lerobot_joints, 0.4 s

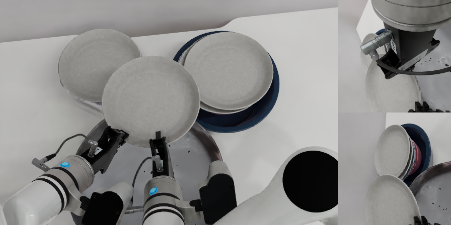R joints 104 119 20 82 44 -93 32, 362 39 199, 71 -7 -70, -70 -9 -70, 4. L joints -38 -64 -31 -115 157 -30 33, 385 110 199, 54 -46 -71, -54 46 -71, 5. Camera 167 54 939, 32 -5 -95, -14 -99 0
{"right_j1.pos": 104.4, "right_j2.pos": 118.9, "right_j3.pos": 20.5, "right_j4.pos": 82.3, "right_j5.pos": 44.3, "right_j6.pos": -93.2, "right_j7.pos": 32.2, "right_grip.pos": 7, "left_j1.pos": -37.5, "left_j2.pos": -64.4, "left_j3.pos": -30.9, "left_j4.pos": -115.4, "left_j5.pos": 157.2, "left_j6.pos": -30.2, "left_j7.pos": 32.9, "left_grip.pos": 8}

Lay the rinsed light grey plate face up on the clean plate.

{"right_j1.pos": 100.2, "right_j2.pos": 113.5, "right_j3.pos": 17.6, "right_j4.pos": 92.3, "right_j5.pos": 39.5, "right_j6.pos": -90.3, "right_j7.pos": 35.5, "right_grip.pos": 24, "left_j1.pos": -38.6, "left_j2.pos": -63.8, "left_j3.pos": -28.6, "left_j4.pos": -108.5, "left_j5.pos": 154.8, "left_j6.pos": -23.2, "left_j7.pos": 34.9, "left_grip.pos": 0}
